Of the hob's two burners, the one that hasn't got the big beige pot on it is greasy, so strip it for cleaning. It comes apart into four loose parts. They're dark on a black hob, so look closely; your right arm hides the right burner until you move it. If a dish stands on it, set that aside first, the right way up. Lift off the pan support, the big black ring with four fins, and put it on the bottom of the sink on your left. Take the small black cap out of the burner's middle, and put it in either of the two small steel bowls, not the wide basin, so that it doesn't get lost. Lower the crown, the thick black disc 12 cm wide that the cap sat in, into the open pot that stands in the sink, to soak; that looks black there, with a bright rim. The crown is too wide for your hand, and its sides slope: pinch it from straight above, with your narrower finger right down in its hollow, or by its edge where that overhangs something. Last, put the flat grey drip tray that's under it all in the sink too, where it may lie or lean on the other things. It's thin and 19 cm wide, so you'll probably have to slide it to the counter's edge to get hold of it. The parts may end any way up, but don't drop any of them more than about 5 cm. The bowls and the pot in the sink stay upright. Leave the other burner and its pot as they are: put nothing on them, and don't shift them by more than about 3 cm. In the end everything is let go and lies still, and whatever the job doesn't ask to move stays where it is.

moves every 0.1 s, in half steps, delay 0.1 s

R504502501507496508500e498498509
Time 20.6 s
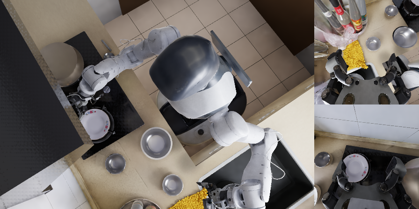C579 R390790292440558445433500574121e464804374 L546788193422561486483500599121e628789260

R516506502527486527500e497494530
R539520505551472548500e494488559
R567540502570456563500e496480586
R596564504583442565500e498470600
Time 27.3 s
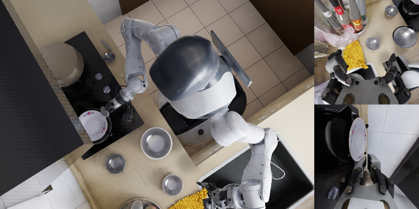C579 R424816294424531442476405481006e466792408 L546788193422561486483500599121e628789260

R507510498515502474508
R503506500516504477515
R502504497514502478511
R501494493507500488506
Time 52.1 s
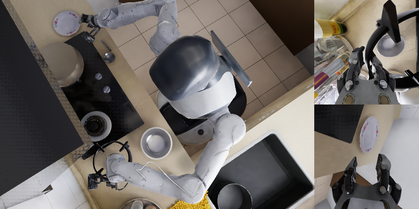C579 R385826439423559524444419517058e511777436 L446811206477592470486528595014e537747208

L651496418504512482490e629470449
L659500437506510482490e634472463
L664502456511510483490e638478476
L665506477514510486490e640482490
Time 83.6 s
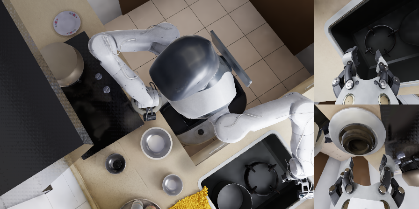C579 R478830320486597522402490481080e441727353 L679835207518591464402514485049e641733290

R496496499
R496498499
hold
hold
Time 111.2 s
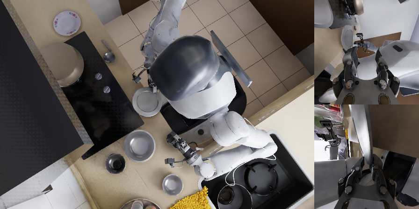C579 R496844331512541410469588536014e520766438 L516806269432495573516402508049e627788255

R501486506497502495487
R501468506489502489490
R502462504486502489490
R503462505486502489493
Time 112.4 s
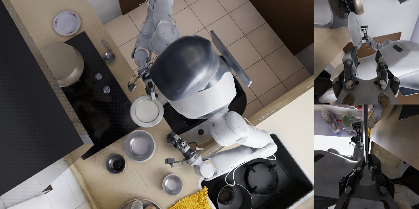C579 R496817312532510406485599506006e501774436 L516806269432495573516402508049e627788255

R491436417483476502495
R488444425483482502495
R492466455488490503495
R492484484493498502495
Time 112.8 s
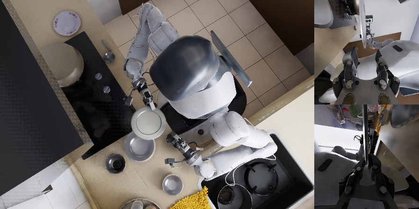C579 R496806297546501411485599493006e491789427 L516806269432495573516402508049e627788255

R497496498
R498496499
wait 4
L491500508
L482500516
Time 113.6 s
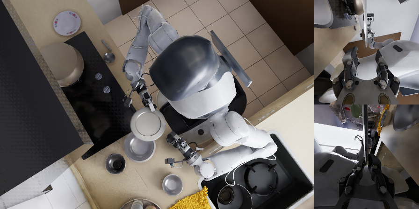C579 R495805296547500412485598492006e490790425 L516806270432496573516402508049e627788255

L480498520501500498500e494502488
L487496513e498496483
L492500514
L488500516
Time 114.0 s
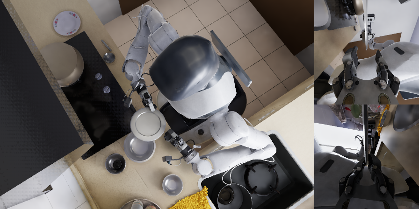C579 R495805296547500412485598492006e490790425 L513806273432496573515401508049e626789253

L486498514
L486498512
L490498510
L490498510
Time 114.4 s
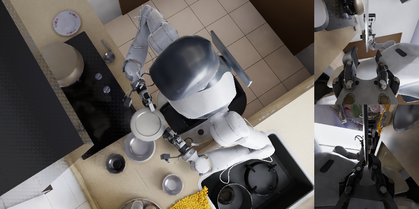C579 R495805296547500412485598492006e490790425 L510806275432496573515401508049e625790254

L490498510
L490498510
L491498508
L492498507
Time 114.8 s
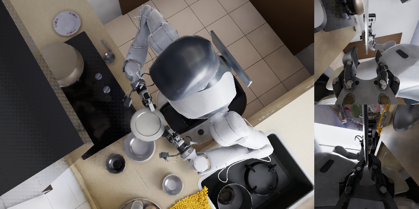C579 R495805296547500412485598492006e490790425 L509806277432496573515401508049e624791254

L492498507
L492498507
L496498505
L496498505
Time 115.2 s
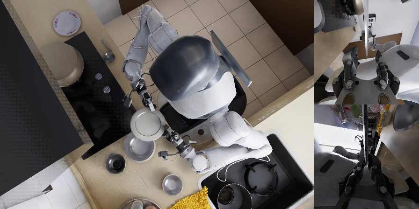C579 R495805296547500412485598492006e490790425 L508806278432496574515401508049e623792254

L495500503
L493500505
L493500505
L493500505
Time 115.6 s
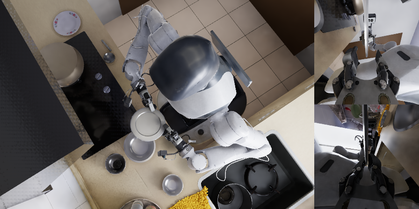C579 R495805296547500412485598492006e490790425 L507806279432496574515401508049e623793255

L493498505
L493498505
L492498507
L492498507
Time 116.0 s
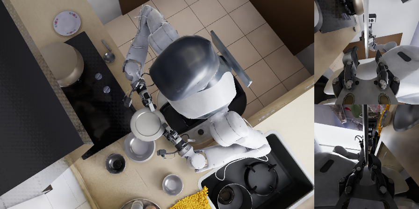C579 R495805296547500412485598492006e490790425 L506806280432496573515401508049e622793255

L496498505
L499500502501500498460
L498500499501500498460
L498500499500500500463
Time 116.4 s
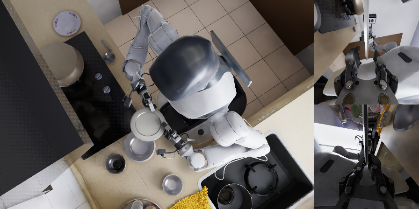C579 R495805296547500412485598492006e490790425 L505806281432496574515401508027e622794255

L500500500500500500483
L500500500500500500494
L500500500500500500494
L500500500500500500494
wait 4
R500502500502500501530
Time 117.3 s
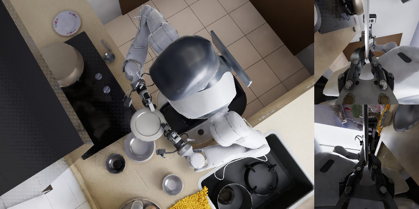C579 R495805296547500412485598491006e490790425 L505806281432496574515401508006e622794255

R500502500502500501530
R500500500500500500522
R500500500500500500505
hold
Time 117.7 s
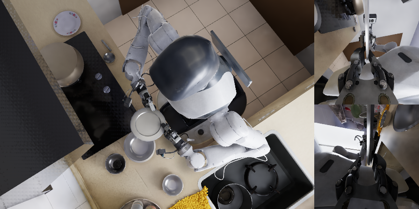C579 R495805296547500412484598492034e490790425 L505806281432496574515401508006e622794255

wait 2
R491502521
R484502543
R485510554
R489514550
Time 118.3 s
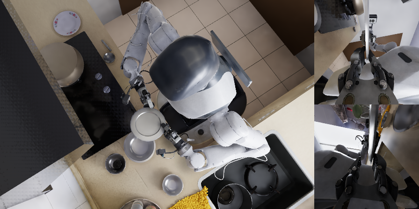C579 R492804300547499412483598490034e489786428 L505806281432496574515401508006e622794255

R491514541
R495512529
R497510523
R497506523
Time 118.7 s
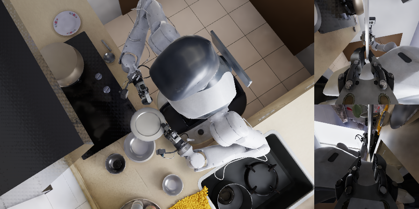C579 R490805307547499412483598491034e489779432 L505806281432496574515401508006e622794255

R497508520
R498508519
R498508519
R499508517
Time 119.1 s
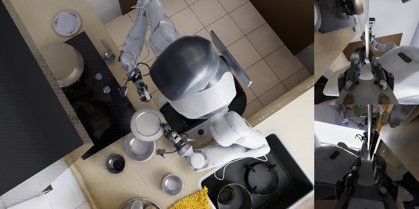C579 R489805311547500412483598491034e489776433 L505806281432496574515401508006e622794255

R499506517
R500506513
R502506507
R503506505
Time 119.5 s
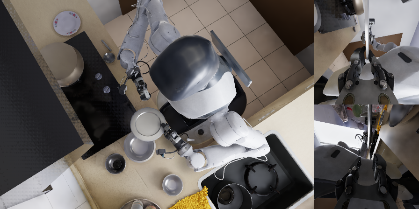C579 R488805313547500412483598491034e489774434 L505806281432496574515401508006e622794255

R505506504
R505504504
R503504502
R503504502
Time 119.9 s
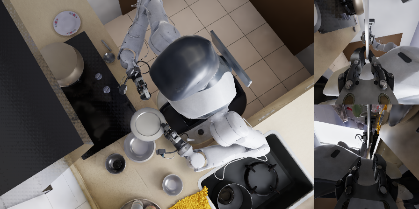C579 R488805313547500412484598491034e489774434 L505806281432496574515401508006e622794255

hold
hold
hold
hold
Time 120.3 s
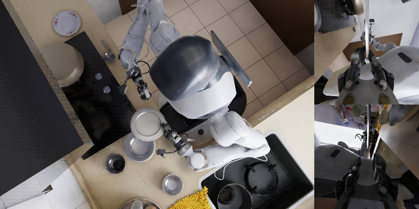C579 R488806313547500412484598492034e490774435 L505806281432496574515401508006e622794256

L497496490503494500495e504498508
L490488461513476500495e514494531
L487484416524452501495e525486563
L501490366531432499495e534474590
L534508321536414493495e539456612
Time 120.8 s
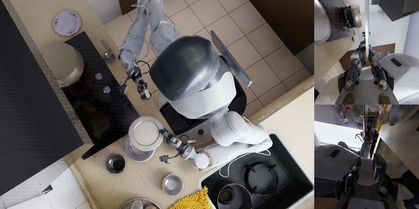C579 R488806313547500412484598492034e490774435 L503803268417487554515401499006e625791264

L584526286534398489495e538436626
L650546274529390482495e533416633
L712552288524390476495e521402629
L759542319515394471495e507394620
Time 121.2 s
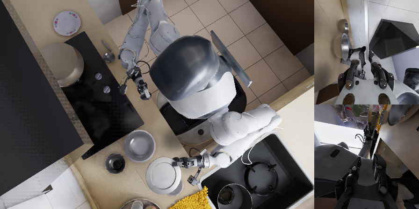C579 R488806313547500412484598492034e490774435 L524807224403489479514402485006e631779288

L778520363506402469495e495396603
L763496409501418470495e487406581
L710480449497440475495e484426559
L630480477498466483495e488454534
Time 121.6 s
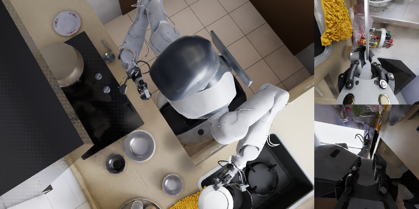C579 R488806313547500412484598492034e490774435 L576810198436507423505401487006e631760308

L551490494499488492495e496480512
L508498499
hold
hold
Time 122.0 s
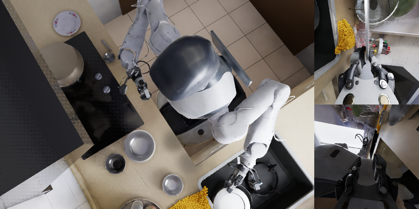C579 R488806313547500412484598492034e490774435 L588808196445510417501401487006e630755311

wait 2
L530520498510492497495e504488498
L618574499535468492495e513460493
L722626519559442480495e520426485
L782634556569430468495e520408480
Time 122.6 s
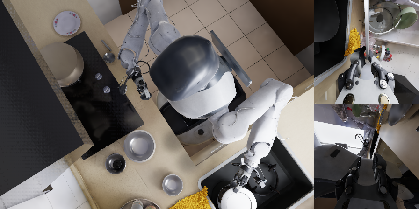C579 R488806313547500412484598492034e490774435 L604818196460526412501404471006e631750310

L773600587563434465495e513412480
L688550574540456475495e507438485
L578516536517484488495e503474492
L514504508
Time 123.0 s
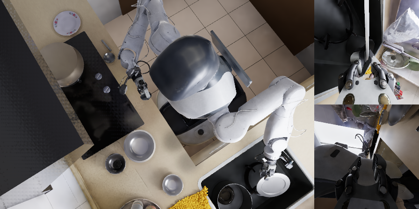C579 R488806313547500412484598492034e490774435 L649835209502561421502421439006e634736307

hold
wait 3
L504526501e505522497
L504584501e511572486
L493630499e513608477
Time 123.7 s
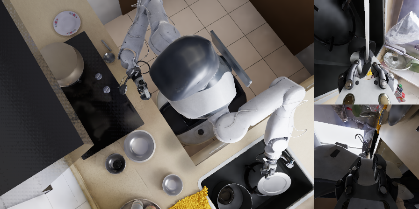C579 R488806313547500412484598492034e490774435 L651840209503562421501421438006e634739306

L481614498e506594477
L484554495e503546487
L495512496
hold
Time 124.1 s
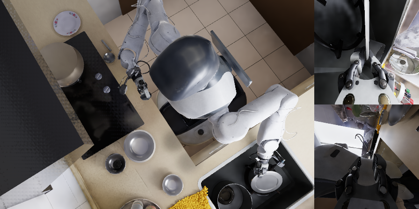C579 R488806313547500412484598492034e490774435 L649856209503562422501422438006e636753303

hold
hold
L500502500502500501514
L500504500504500501509
L499510504512500501520
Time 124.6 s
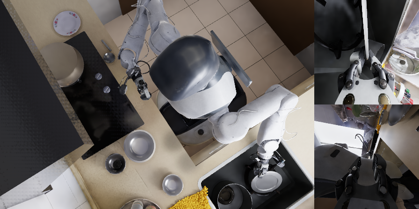C579 R488806313547500412484598492034e490774435 L649857209502562422502422438011e636753302

L501514506517500501513
L500518503523500500522
L500522500526500500516
L498522496527502501521
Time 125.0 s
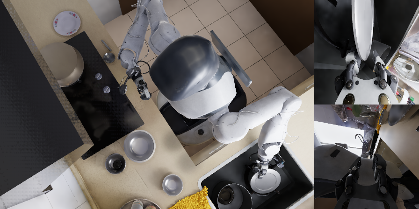C579 R488806313547500412484598492034e490774435 L649861210503573432503432427036e638750299

L500524497527502501514
L500518500526502500514
L502514504527500501508
L500508513524500501500
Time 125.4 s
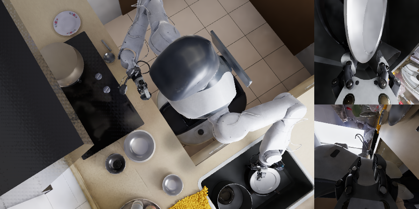C579 R488806313547500412484598492034e490774435 L648866211501585448503448415057e641748291

L500502520518502499500
L501498528516500500500
L501494528513500500500
L501484521506500499500
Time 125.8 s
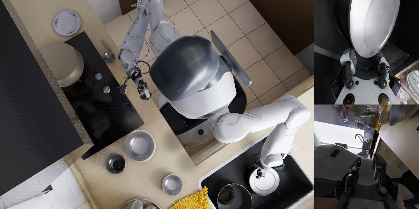C579 R488806313547500412484598492034e490774435 L648866215501591459503459409059e642745288

L500476513
L501482508
L502480504
L502474504
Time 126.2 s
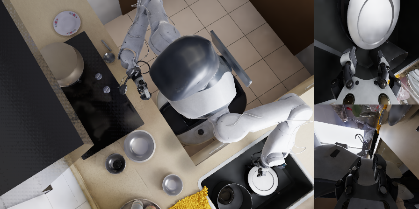C579 R488806313547500412484598492034e490774435 L648862217501592460503460408059e642741289

L502470504
L502470504
L500470503
L500470503
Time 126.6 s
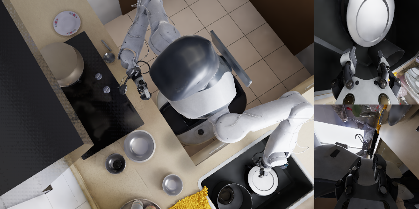C579 R488806313547500412484598492034e490774435 L648857217501592460503460408059e641736291

L499478504
L500478503
L502474501
L503470500
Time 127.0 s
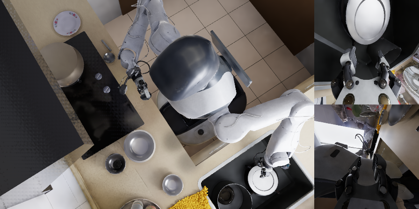C579 R488806313547500412484598492034e490774435 L648852217501592460503460408059e641732292

L502470501
L500470500
L500470500
L500470500
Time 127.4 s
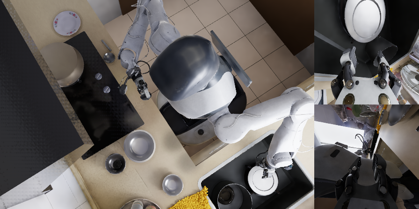C579 R488806313547500412484598492034e490774435 L648846216501592460503460408059e639728293

L502476501
L500488503
L500498503
hold
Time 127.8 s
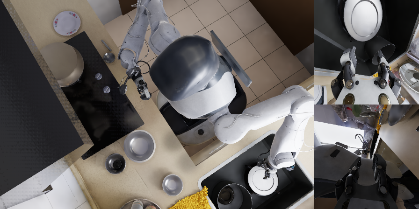C579 R488806313547500412484598492034e490774435 L648842216501592460503460408059e638725293

hold
L499500504
L499500504
hold
